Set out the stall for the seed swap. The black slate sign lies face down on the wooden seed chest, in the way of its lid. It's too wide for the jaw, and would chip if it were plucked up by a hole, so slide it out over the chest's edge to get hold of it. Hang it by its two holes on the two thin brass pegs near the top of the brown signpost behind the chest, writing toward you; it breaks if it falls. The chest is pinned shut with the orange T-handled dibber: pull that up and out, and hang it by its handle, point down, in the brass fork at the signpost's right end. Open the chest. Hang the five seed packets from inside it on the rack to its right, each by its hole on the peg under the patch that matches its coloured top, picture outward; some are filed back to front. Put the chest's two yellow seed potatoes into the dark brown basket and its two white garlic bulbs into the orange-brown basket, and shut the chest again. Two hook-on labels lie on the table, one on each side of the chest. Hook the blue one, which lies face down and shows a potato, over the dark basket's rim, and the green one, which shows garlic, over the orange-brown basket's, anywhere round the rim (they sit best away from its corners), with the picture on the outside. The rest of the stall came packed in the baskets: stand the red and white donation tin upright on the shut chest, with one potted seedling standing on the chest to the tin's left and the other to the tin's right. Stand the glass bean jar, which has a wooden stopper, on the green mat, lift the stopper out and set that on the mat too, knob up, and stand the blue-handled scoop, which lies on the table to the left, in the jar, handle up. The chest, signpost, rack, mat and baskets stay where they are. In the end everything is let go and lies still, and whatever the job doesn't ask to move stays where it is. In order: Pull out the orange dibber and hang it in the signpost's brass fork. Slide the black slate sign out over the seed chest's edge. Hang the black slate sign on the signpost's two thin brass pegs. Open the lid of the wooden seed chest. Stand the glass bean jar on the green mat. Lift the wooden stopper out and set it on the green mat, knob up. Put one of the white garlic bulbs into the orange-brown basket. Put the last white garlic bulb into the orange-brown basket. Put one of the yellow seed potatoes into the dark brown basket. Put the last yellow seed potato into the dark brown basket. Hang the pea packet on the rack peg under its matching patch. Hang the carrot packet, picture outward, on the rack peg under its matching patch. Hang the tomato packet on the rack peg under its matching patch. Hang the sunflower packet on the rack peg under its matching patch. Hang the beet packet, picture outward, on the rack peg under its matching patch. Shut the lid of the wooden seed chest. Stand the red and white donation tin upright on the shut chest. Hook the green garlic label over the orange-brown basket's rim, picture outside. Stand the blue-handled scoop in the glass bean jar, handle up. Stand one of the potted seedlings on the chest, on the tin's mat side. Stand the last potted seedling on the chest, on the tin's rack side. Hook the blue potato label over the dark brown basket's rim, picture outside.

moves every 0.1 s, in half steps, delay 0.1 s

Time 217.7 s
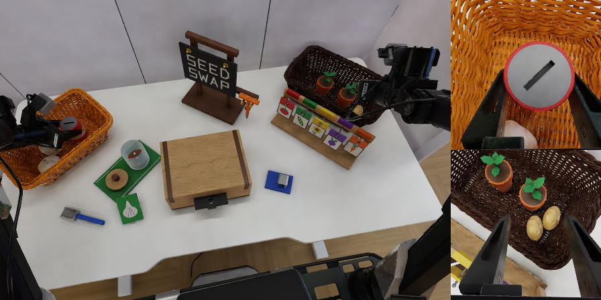C562 R594643374505567574600500493053 L390674362542567561583499445052

L500500500500500500460
L500500500500500500460
L500462500
L502422500
L528402502
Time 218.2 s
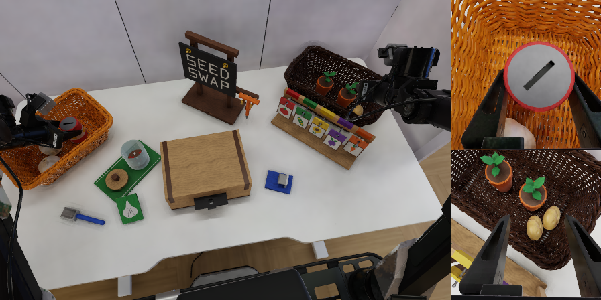C562 R594643374505567574600500493053 L390673361542569560583497445052

L557398501507500504490
L578424496
L579452492
L571466490
L546478493
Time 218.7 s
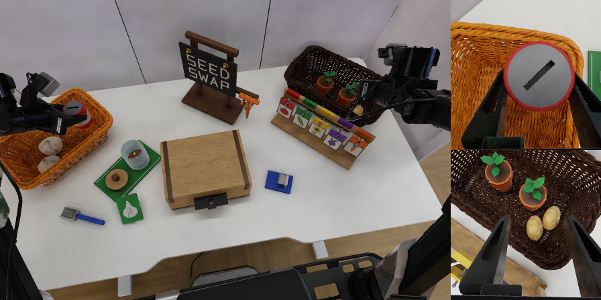C562 R594643374505567574600500493053 L404655361540568562584500445052

L548472493
L557470493
L571464492
L554470495
L551474492
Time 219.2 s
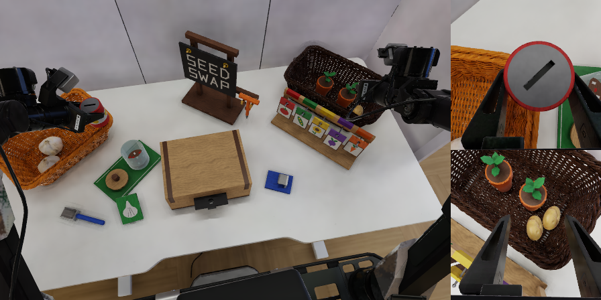C562 R594643374505567574600500493053 L418649359541568561584499445052

L555476489
L572470486502500500490
L555474489
L552480486
L557484481
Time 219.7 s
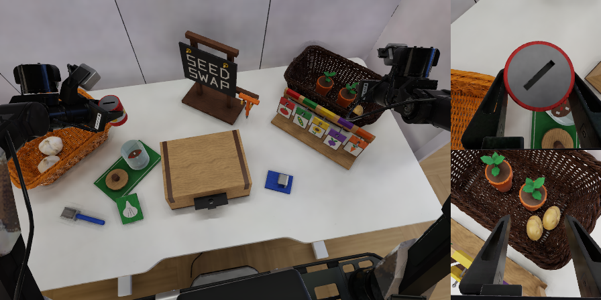C562 R594643374505567574600500493053 L431645357540568562584500446052

L574482476
L557482483
L549488481
L554492476
L571490470502500498490
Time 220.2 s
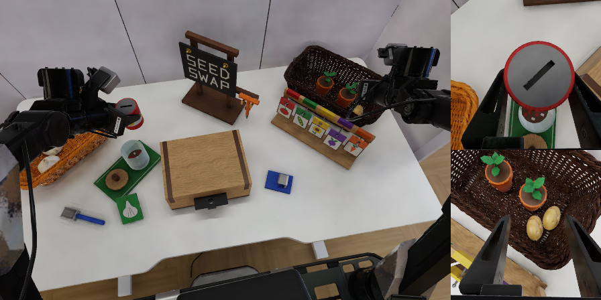C562 R594643374505567574600500493053 L443643353539568562585500447052

L555490479
L548496475
L551502470
L569502461
L553498472
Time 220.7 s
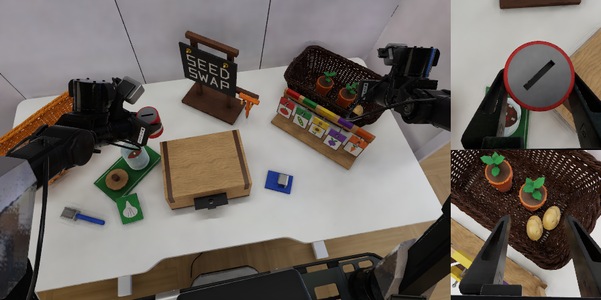C562 R594643374505567574600500493053 L457643346539568563585500448052

L546500473
L550506467
L568508459
L549504469
L544502472
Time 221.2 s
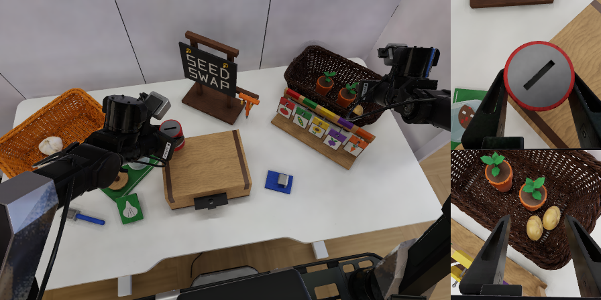C562 R594643374505567574600500493053 L471645338539568562585500447052

L549504469502498500490
L561506461
L551504468
L533510480
L523514486
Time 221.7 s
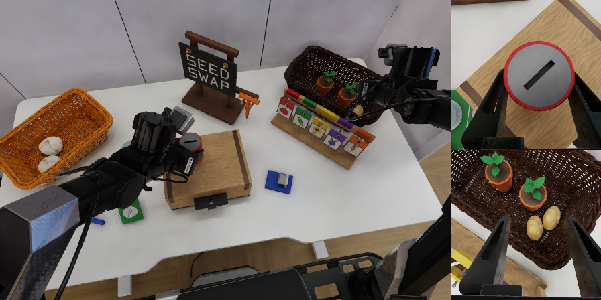C562 R594643374505567574600500493053 L482648331539568563585501447052

L519518488
L517518489
L514516493
L511512494
L509508494
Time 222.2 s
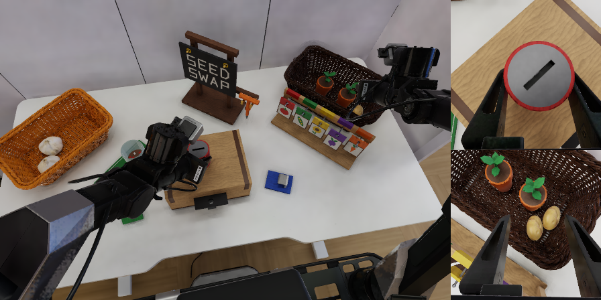C562 R594643374505567574600500493053 L486652329539567563585501447052

L509508494
L511510494
L509508496
L504504499
hold
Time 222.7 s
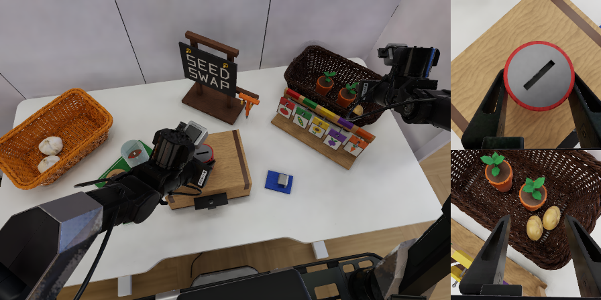C562 R594643374505567574600500493053 L488654327539567563585501447052

hold
hold
L500498500500498498521
L500498500500498500521
L500500500500500500518
hold
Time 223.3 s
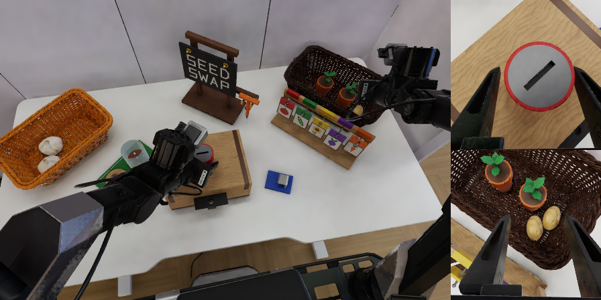C562 R594643374505567574600500493053 L488654328539567564585500448071

hold
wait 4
L479476475498498500500
L459450451494494501500
L446460456484486501500
L440488474473478501500
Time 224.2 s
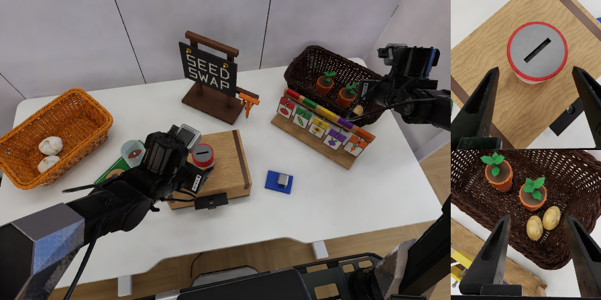C562 R594643374505567574600500493053 L484649321537570562586499450072

L437522487466476505500
L442524492468476506500
L446524495469476504500
L446526495467476503500
L444526497466476505500
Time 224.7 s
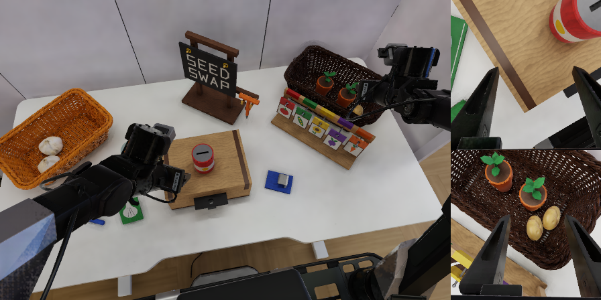C562 R594643374505567574600500493053 L470653317523586546595490470072

L444526497466476505500
L444526495467476503500
L444524495467476503500
L444524495466476505500
L444526497466476505500
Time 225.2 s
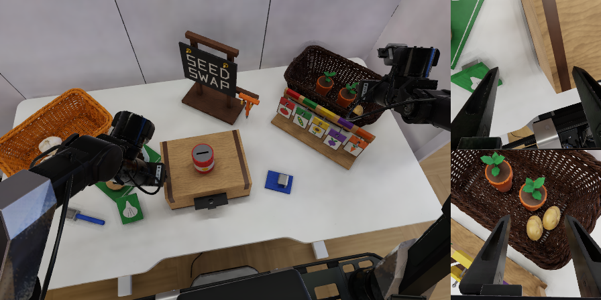C562 R594643374505567574600500493053 L457659314513597522599489492072

L444526495467474503500
L444526495467474503500
L448524496471478504500
L456522497475480503500
L466518497479484502500
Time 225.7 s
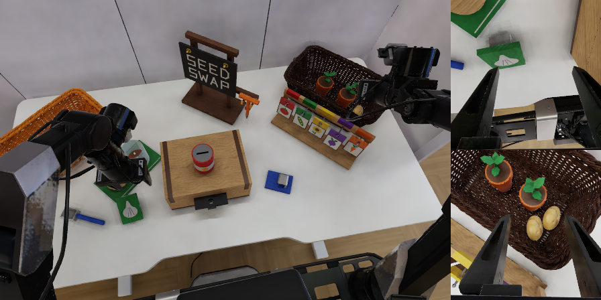C562 R594643374505567574600500493053 L444664312507600496599493514072

L480510500487490502500
L482508500489492502500
L482508498489492502500
L480508500489492502500
L482510498490492500500
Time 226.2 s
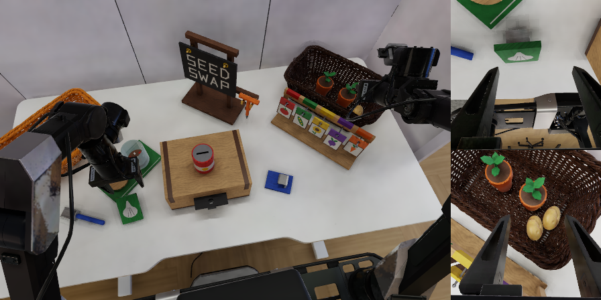C562 R594643374505567574600500493053 L439667311506599485597497523072

L484508499492492500500
L482508498491492502500
L484508499491492502500
L490506500494496501500
L494502501
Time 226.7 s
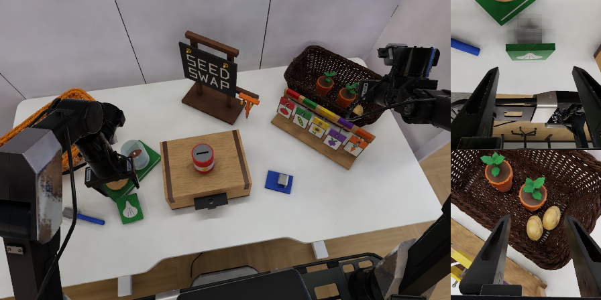C562 R594643374505567574600500493053 L436668310507597479596500528072

hold
hold
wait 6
L501520496
L502534492
L500538488
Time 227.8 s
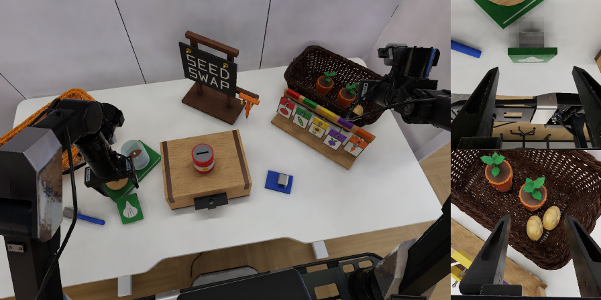C562 R594643374505567574600500493053 L436670311507597479596500529072

L500530490
L502524492
L502520492
L502516492
L503516495498498500500
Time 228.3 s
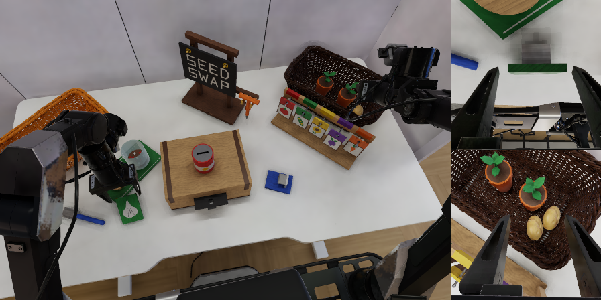C562 R594643374505567574600500493053 L435677309507597478596500529072

L503516495
L503516495
L503512495
L503506496
hold
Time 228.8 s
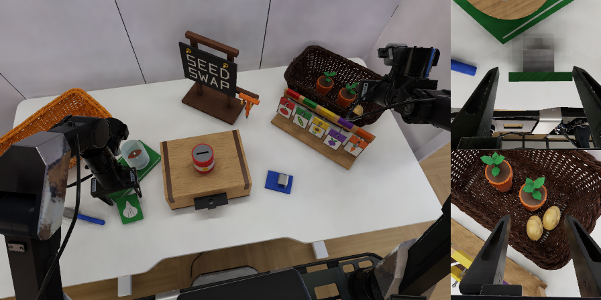C562 R594643374505567574600500493053 L435679308507597478596500529072

hold
hold
L502502500500500500460
L502500500500500500460
L502500500500500500460
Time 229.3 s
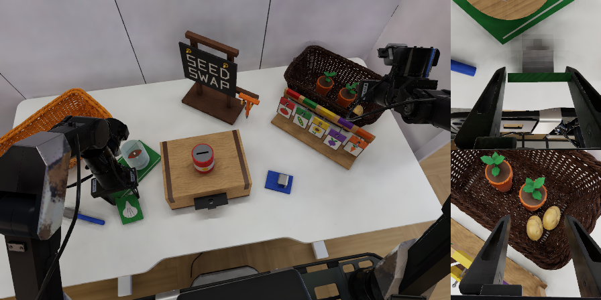C562 R594643374505567574600500493053 L435680308507597478596500529056

L500500500500500500460
L500500500500500500460
L500500500500500500460
L491468506507496504490
L481436514514492509490
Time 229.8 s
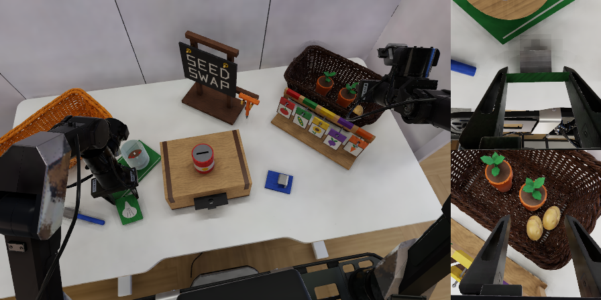C562 R594643374505567574600500493053 L435679308507597478595500530054

L470432525524488513490
L463446533529484516490
L457462530529482518490
L458466528527482518490
L458464526527484516490
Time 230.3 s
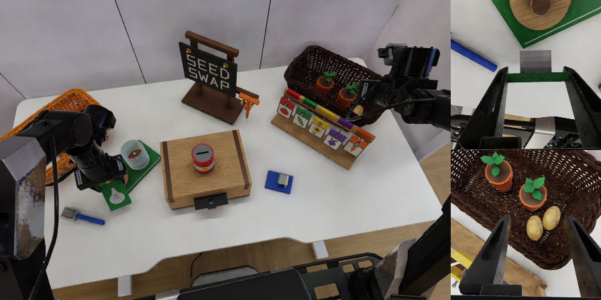C562 R594643374505567574600500493053 L428668314495600497591506542054

L458462528529484516490
L458462528529482516490
L458464528529482518490
L456464526529482518490
L458464526529484518490
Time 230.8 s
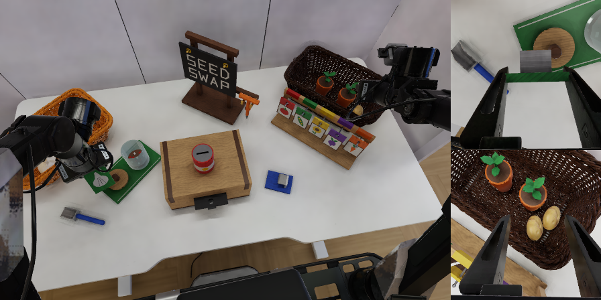C562 R594643374505567574600500493053 L418660322479596520582507556054

L458462526529482518490
L460464527527482516490
L458464526527484516490
L458464526529482518490
L468480518520486512490
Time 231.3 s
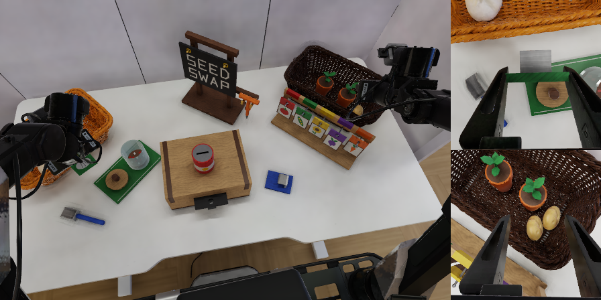C562 R594643374505567574600500493053 L408652329460584537572504569054

L482498511511494506490
L485508505507496506490
L487508503507494506490
L487508505507494504490
L487508505505496503490
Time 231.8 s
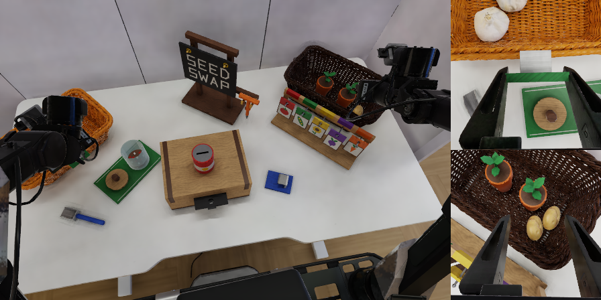C562 R594643374505567574600500493053 L404652332453577543568500573054

L489504502
L494500499
L496498499
L496498499
L496498499
L496496499
L496498499
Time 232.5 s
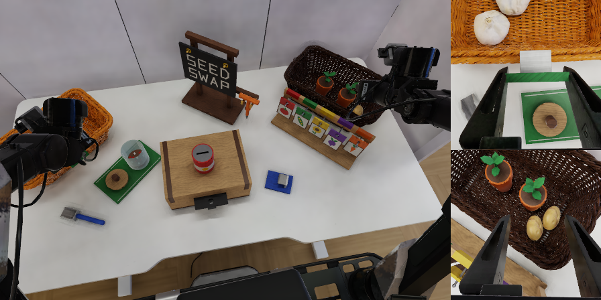C562 R594643374505567574600500493053 L403653332452576543567500574054

hold
hold
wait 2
L490506510503498505490
L480512518505498507490
L485518513
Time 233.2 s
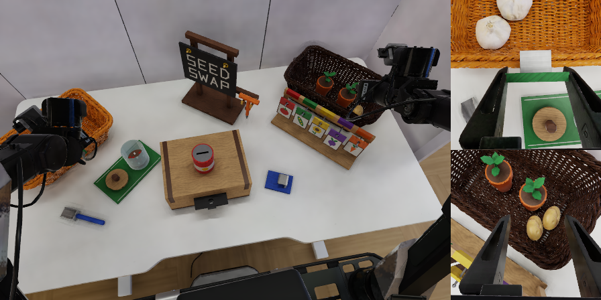C562 R594643374505567574600500493053 L402653334450574545566499575054

L495522503
L500524500
L500526500
L500524498
L500516498
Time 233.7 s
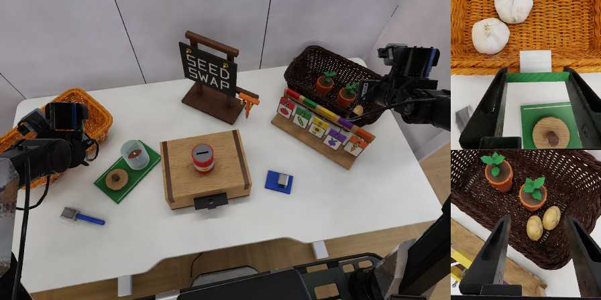C562 R594643374505567574600500493053 L400657335449573545566499575054

L500514498
L502514500
L502516500
L502518500
L502518498
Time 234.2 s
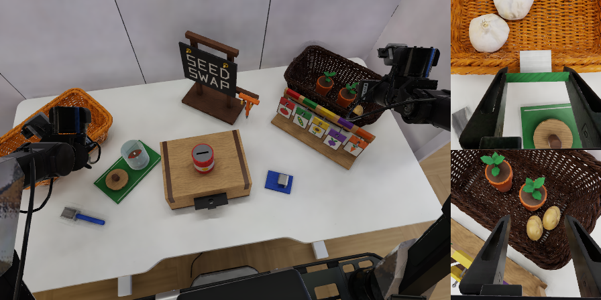C562 R594643374505567574600500493053 L400661335449573545566500575054

L502510498
L502504500
hold
hold
hold
L502500500498500500515
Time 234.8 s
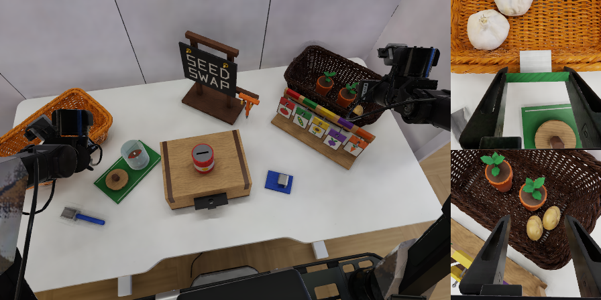C562 R594643374505567574600500493053 L400663335449574544566500575054

L502500500498500500515
L502500500500502500513
hold
hold
hold
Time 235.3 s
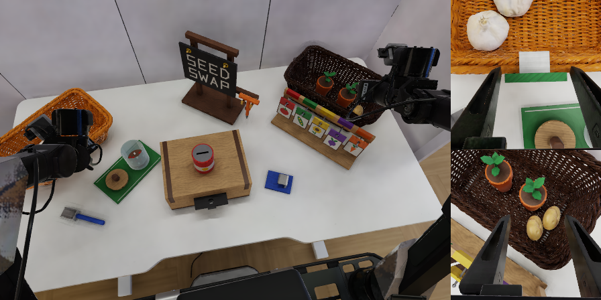C562 R594643374505567574600500493053 L400662335449574545566500575068

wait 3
L518472483
L535444468498500500500
L543460452499492496500
L540494445500484492500
L532518443495484493500
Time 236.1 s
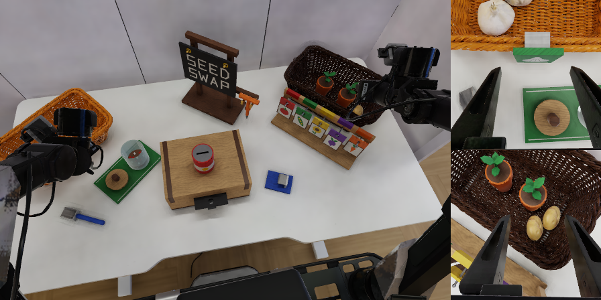C562 R594643374505567574600500493053 L406656328449575542562498578068

L528532440491484492500
L526538442493482493500
L525542438493480493500
L516528460495490495500
L516526460495490495500
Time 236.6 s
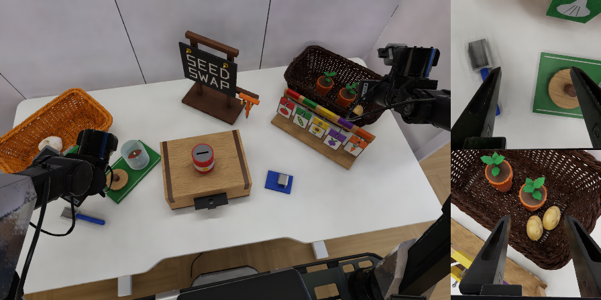C562 R594643374505567574600500493053 L412664314448580530547498588068

L520532451495482493500
L526540444493482493500
L518528461495490495500
L515524466495492497500
L513522468497490495500
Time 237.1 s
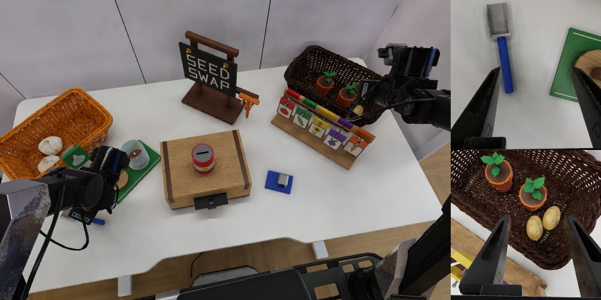C562 R594643374505567574600500493053 L416671304449583521535497594068

L513522468495492495500
L510518473496494497500
L510516480496496497500
L509514484496496497500
L507512485
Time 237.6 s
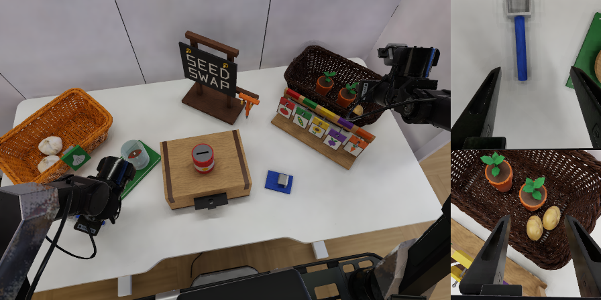C562 R594643374505567574600500493053 L418675299451585516529498596068

L507510485498496500500
L507510485498496498500
L507510487498496498500
L504508491
L503504495
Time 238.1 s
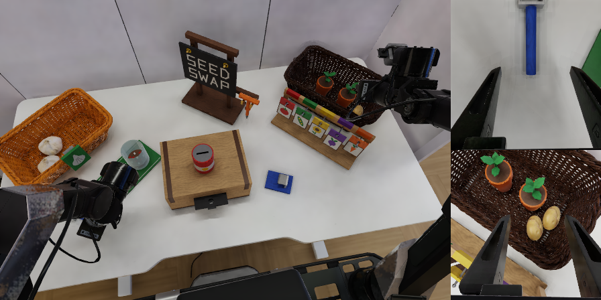C562 R594643374505567574600500493053 L419677296451586514525499597068

L503504496
hold
hold
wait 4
L500500500500500500469
L500500500500500500469
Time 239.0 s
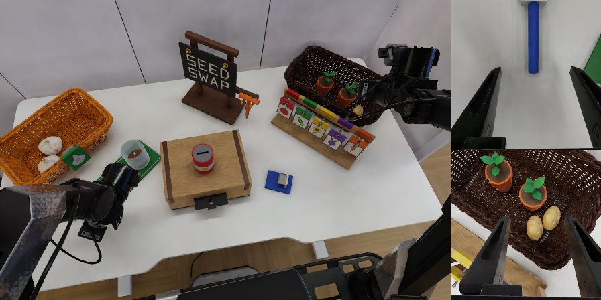C562 R594643374505567574600500493053 L419677295451586513525499597062

L500500500500500500481
hold
hold
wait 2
L491516502
L485528503
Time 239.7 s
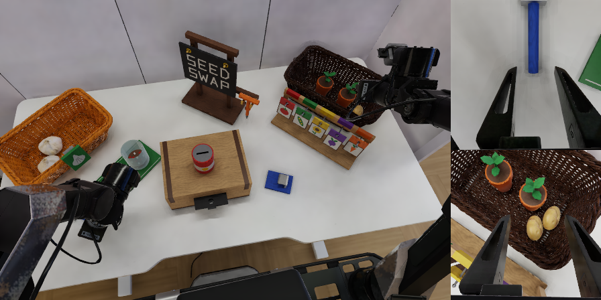C562 R594643374505567574600500493053 L419678295451586514525499597038

L480532500
L480528500
L484522501
L488518500
L490514500
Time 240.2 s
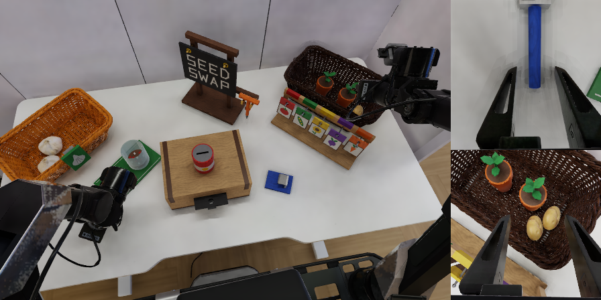C562 R594643374505567574600500493053 L416684296451586514525499597038

L490514500
L487514502
L487514502
L492508500
L494504499
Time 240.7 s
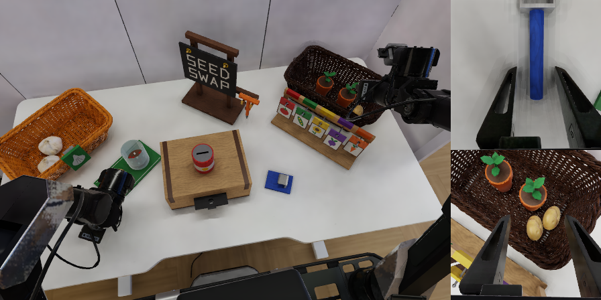C562 R594643374505567574600500493053 L415687296451586513525499597038

hold
hold
hold
hold
hold
hold
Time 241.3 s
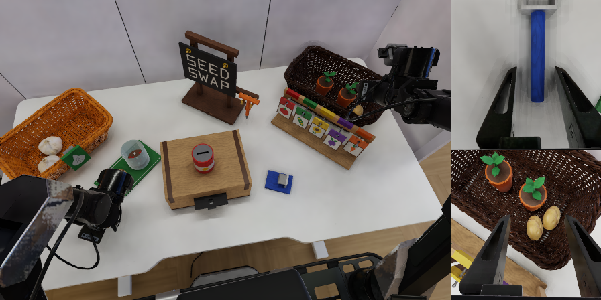C562 R594643374505567574600500493053 L414687296451586513525499597038

hold
hold
L500500500498500500463
L500500500498500500463
L502500502500500500478
L502500500500500500489
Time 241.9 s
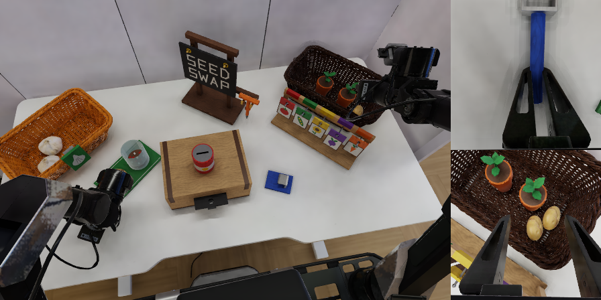C562 R594643374505567574600500493053 L414688296451586513525500597012

L502500500500500500489
L502500500500500500489
L507464514502496492490
L513430527503492486490
L519418557511486478490
L524428574514482470490
L523438576513480468490
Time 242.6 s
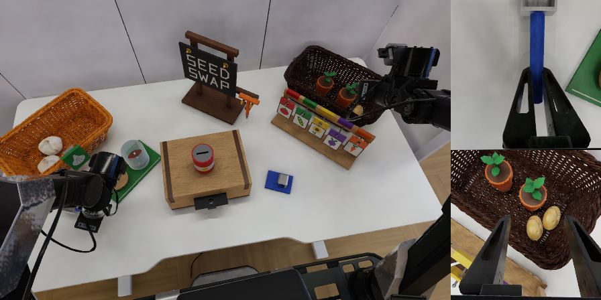C562 R594643374505567574600500493053 L418678301462592510518497598012

L522440574512478470490
L522440574510478469490
L524442574510480469490
L520444571512480470490
L521446566512480470490
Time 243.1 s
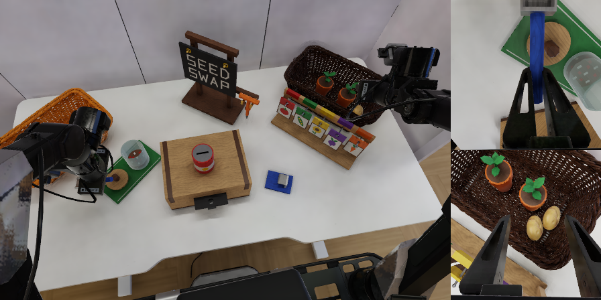C562 R594643374505567574600500493053 L425664318489599513498487599012

L521448559510480469490
L521450557510480469490
L520454553510480469490
L519456549510480469490
L518458542508480469490
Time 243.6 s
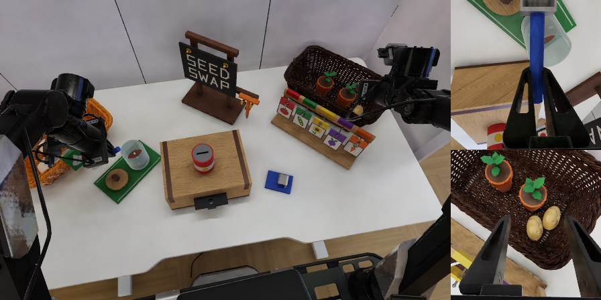C562 R594643374505567574600500493053 L432653332515597520476484596012

L519460539508480469490
L519464535510480469490
L518466530510480469490
L519468528510480469490
L520468524510480469490
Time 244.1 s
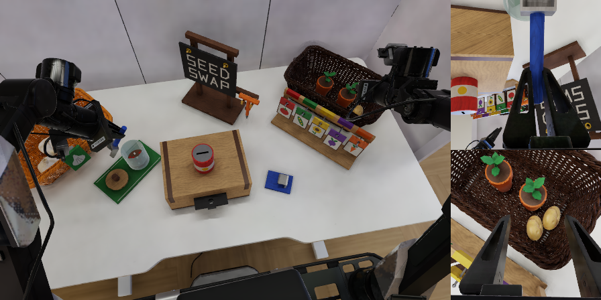C562 R594643374505567574600500493053 L439646341538587530455489589012

L520466522510480469490
L518466520508482469490
L510484512506486479490
L501502506504492489490
L500510500504494491490
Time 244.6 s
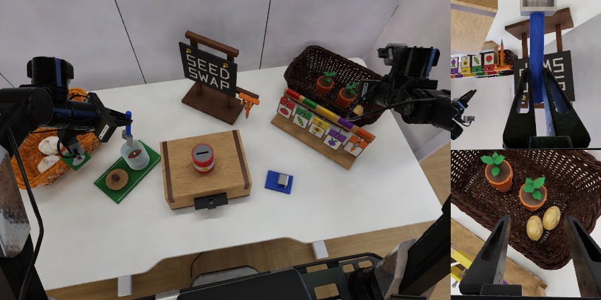C562 R594643374505567574600500493053 L443641346553574542441496581012

L500510502504492491490
L500504500502494492490
hold
L496494499
L496494499
